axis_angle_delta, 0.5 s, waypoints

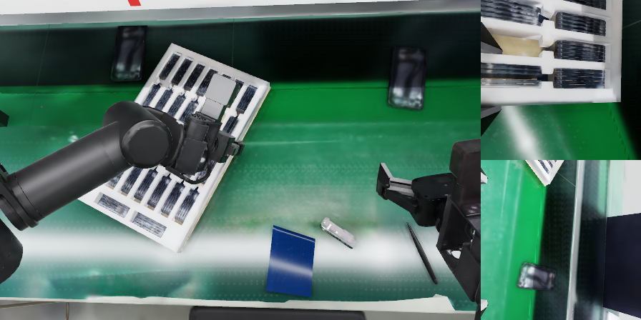R 362 -219 213, 80 14 -58, 15 -99 -2, 107. L 466 109 32, 38 -18 -91, -43 -90 0, 52. Camera 149 1 853, 31 9 -95, 3 -100 -8

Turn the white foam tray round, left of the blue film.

left position: -5.8 2.8 0.2; rotation: -0.03 -0.01 -1.00 14.7; gripper: 1.1
